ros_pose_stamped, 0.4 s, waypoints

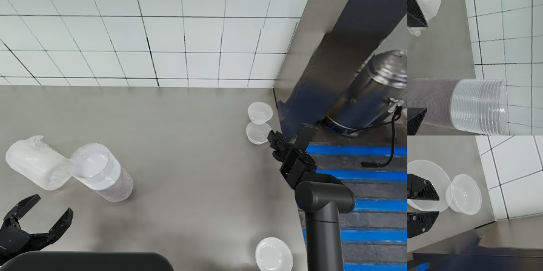R 602 -338 85, 85 11 -52, -1 -97 -22, 18. L 269 333 170, 94 -24 -25, -25 -97 -2, 108. Camera 138 -100 793, 52 5 -85, 9 -100 0
right_pose: {position: {x: 0.6020, y: -0.3382, z: 0.0849}, orientation: {x: -0.869, y: 0.059, z: -0.483, w: 0.096}}
right_gripper: {position: 0.0176}
left_pose: {position: {x: 0.2694, y: 0.3331, z: 0.1696}, orientation: {x: 0.783, y: -0.107, z: 0.609, w: 0.070}}
left_gripper: {position: 0.1080}

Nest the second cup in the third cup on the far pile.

right_pose: {position: {x: 0.6285, y: -0.3386, z: 0.0635}, orientation: {x: -0.868, y: 0.059, z: -0.483, w: 0.096}}
right_gripper: {position: 0.0182}
left_pose: {position: {x: 0.2800, y: 0.3091, z: 0.1429}, orientation: {x: 0.778, y: -0.140, z: 0.605, w: 0.101}}
